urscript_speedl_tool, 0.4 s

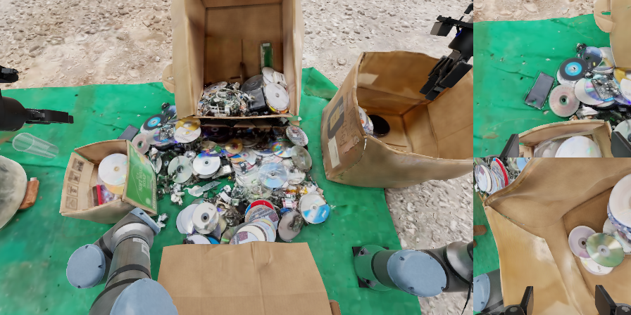R 546 494 409, -26 86 -44, 43 51 75, 62. L -500 483 323, 2 88 47, 100 -2 -1, 88. Camera 889, -1 92 39, 100 1 0

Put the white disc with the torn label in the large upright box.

speedl(in_tool([0.185, -0.186, 0.108, 0.14, 0.04, 0.08]), a=5) # right
rq_move(74) # right
speedl(in_tool([0.000, 0.000, 0.000, 0.00, 0.00, 0.00]), a=5) # left
rq_move(0) # left
